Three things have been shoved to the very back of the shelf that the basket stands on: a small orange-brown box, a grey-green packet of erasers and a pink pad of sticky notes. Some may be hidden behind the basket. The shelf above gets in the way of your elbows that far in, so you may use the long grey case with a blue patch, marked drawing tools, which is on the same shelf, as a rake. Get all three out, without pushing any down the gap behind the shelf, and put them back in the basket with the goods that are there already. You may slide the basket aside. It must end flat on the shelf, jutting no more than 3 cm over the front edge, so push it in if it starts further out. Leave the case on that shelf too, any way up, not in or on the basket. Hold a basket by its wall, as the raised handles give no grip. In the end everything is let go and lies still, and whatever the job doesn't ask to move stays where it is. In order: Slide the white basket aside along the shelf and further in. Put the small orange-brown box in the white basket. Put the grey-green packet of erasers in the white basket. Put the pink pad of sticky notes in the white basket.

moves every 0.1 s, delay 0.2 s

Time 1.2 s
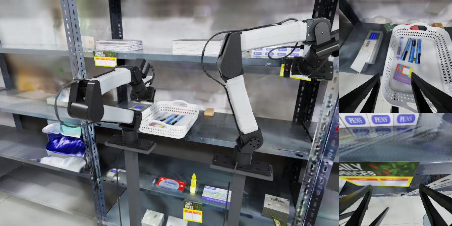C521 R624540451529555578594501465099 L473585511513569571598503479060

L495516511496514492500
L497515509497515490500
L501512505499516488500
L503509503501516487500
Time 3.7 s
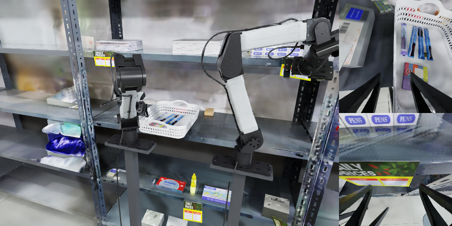C521 R624540451529555578594501465099 L468606517535572560593484466060

hold
hold
L500500500500500500493
L500500500500500500493
L500500499500500500486
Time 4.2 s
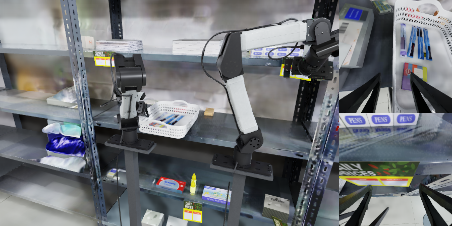C521 R624540451529555578594501465099 L468606517536571560592483465058

L500500499500500500486
L500500500500500501486
L500500500500500501486
L499500500500500500486
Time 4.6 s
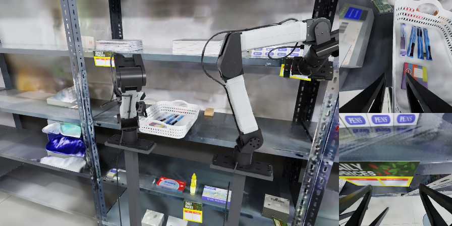C521 R624540451529555578594501465099 L468606517536571560592483465036

L498500500500499500486
L498500500500500501486
L499500500500500501488
L499500500500500500491
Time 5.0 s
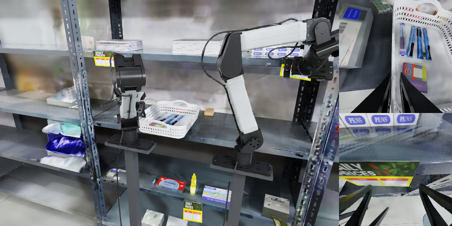C521 R624540451529555578594501465099 L469606517536571560592483465017

L499500500500500500494
hold
hold
hold
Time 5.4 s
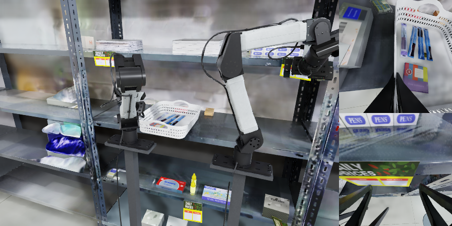C521 R624540451529555578594501465099 L469606517536571560592482465003

hold
L503500499
L507500497
L513501495
L516501493
L518502493
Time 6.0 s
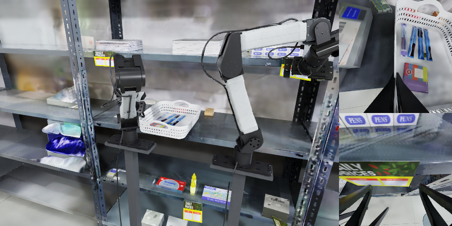C521 R624540451529555578594501465099 L470606517537571560592482465003

L518502493
L519502493499497502497
L518502493499496502497
L517502493499495502497
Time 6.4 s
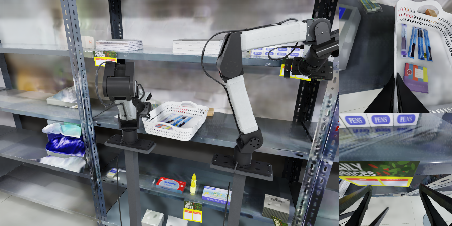C521 R624540451529555578594501465099 L478606514540571558590482460003

L517503494499494502497
L516502495499493502497
L516502495500492501497
L516502495500492501497
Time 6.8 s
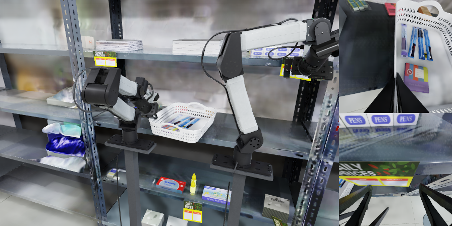C521 R624540451529555578594501465099 L488606510542571557588483457003

L517502495500491501497
L518502495500491501497
L519501495500491501497
L522500495501491502498
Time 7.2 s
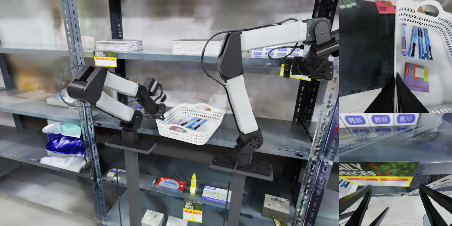C521 R624540451529555578594501465099 L496606506542571556588482456003

L525499495501492502497
L530499492501492502497
L533499490502492502497
L538498488502493502497
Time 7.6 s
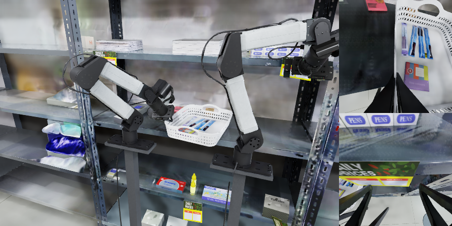C521 R624540451529555578594501465099 L506606503542572556588482457003

L540498488503493502497
L543498487503494501497
L546498486504494501498
L548499487504495502497
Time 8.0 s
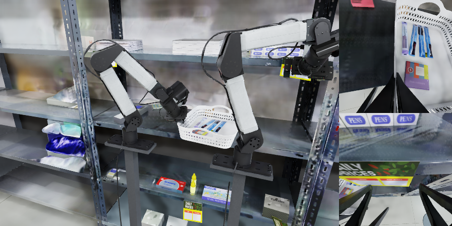C521 R624540451529555578594501465099 L521606497540573555589482459003

L550499488504495502497
L552498492504495502497
L553498495504495502497
L553498498504496501497
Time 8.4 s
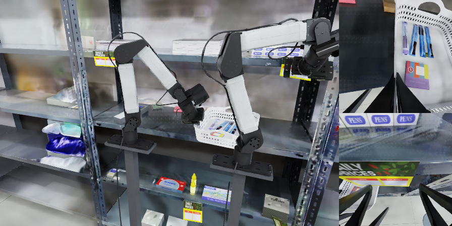C521 R624540451529555578594501465099 L542606491538573556591482461003

L553499500504497501497
L550498503505497502497
L549498504505497502497
L543499505505497502498
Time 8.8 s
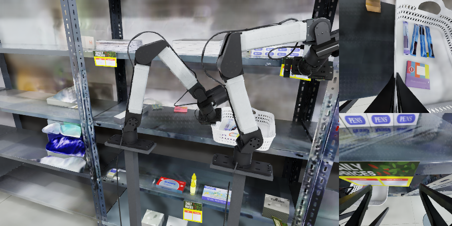C521 R624540451529555578594501465099 L559607490537573557591482464003

L539500506505497501497
L532500507505497502498
L528500507505497502497
L523500508505497502497
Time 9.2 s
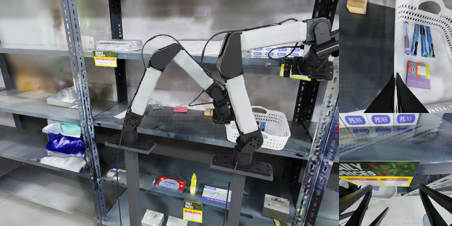C521 R624540451529555578594501465099 L574606491536574557592482465003

L520500508505497501498
L516500507505498502498
L513500507505498502498
L508500506505498502498
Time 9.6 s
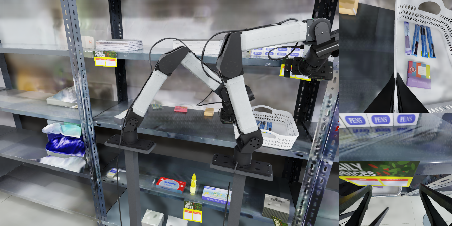C521 R624540451529555578594501465099 L583606492536573558592482466003

L504501506505498502498
L501501506505498502498
L500501506505498502498
L500501506505498502498
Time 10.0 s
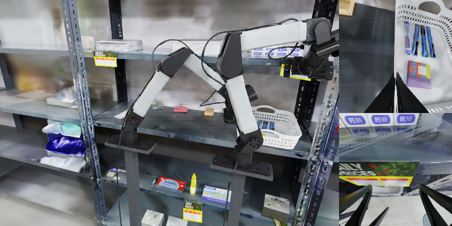C521 R624540451529555578594501465099 L585606492536573558592482466003

L499501506504498502498
L499501506504498502498
L498501505504498502498
L497501505504498502498
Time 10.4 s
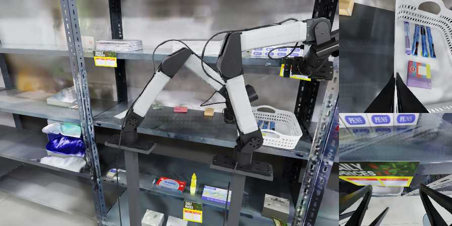C521 R624540451529555578594501465099 L586606492536573558592482466003

L496501505504498502498
L496500505504498502498
L496501504504498502498
L496501504503499502498
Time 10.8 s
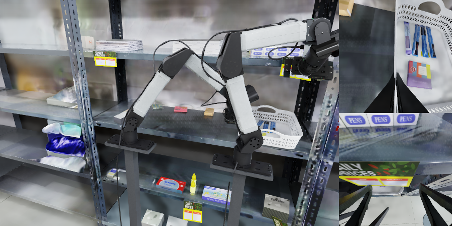C521 R624540451529555578594501465099 L587606493536573558592482466003

L496502504
L496502504
L496502504
L496503503
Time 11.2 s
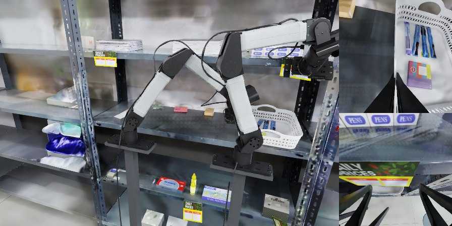C521 R624540451529555578594501465099 L587606493535572560592483466003

L496503503
L497503502
L497503502
L497503502500500501540
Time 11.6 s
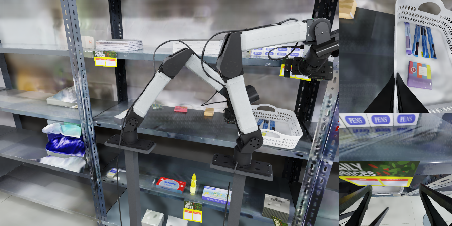C521 R624540451529555578594501465099 L586606493535572560593483466003

L497503502500500501540
L503500497497501498530
L510495489493502494508
L510496488492502493500
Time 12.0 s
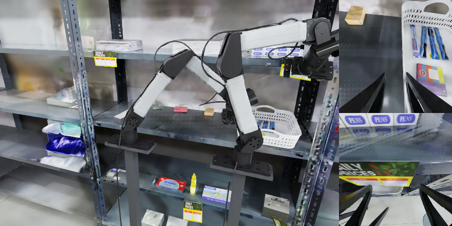C521 R624540451529555578594501465099 L582608497528569567594494467045

L510497488492502493500
L510497488492502494500
L508497490493502495500
L510479493499499494540
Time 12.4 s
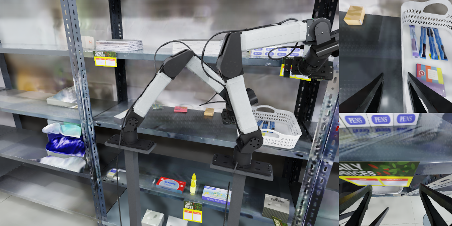C521 R624540451529555578594501465099 L583608496529570565594492467048

L512460497506497493540
L512448501512494493527
L511441503517492493510
L507445504520490495500
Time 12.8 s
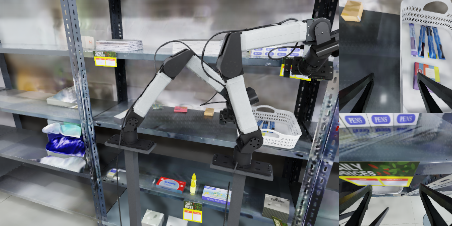C521 R624540451529555578594501465099 L585605496529570565594490469093

L505451506522489495500
L505461509523488496500
L504473510523488499500
L505483510522488501500
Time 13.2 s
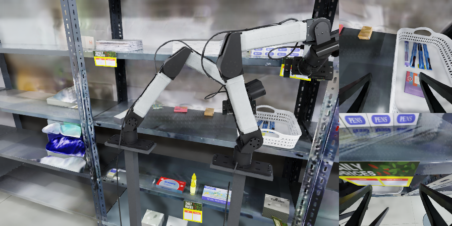C521 R624540451529555578594501465099 L586591496526558577596490474097

L506485510521489501500
L508485511520489500500
L509485512520490500500
L511485516518491498500
